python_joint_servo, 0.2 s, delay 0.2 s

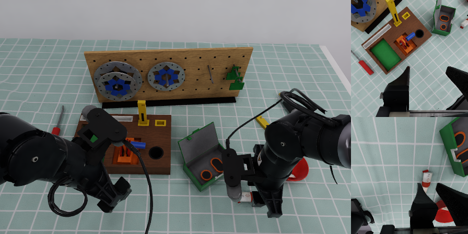R joints 31 96 -52 1 48 -61, 243 -156 38, -1 1 -100, 100 -1 -1, 40. L joints -35 72 -45 -4 43 12, 235 144 124, 30 -24 -92, -65 -76 -1, 87. Camera 34 32 551, 63 -2 -78, 0 -100 3
right.servo_j([0.537, 1.679, -0.906, 0.015, 0.840, -1.057])
right.gripper.move(0.040)
left.servo_j([-0.613, 1.249, -0.783, -0.068, 0.749, 0.201])
left.gripper.move(0.087)

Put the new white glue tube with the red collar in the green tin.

right.servo_j([0.535, 1.730, -0.875, 0.014, 0.768, -1.058])
left.gripper.move(0.088)
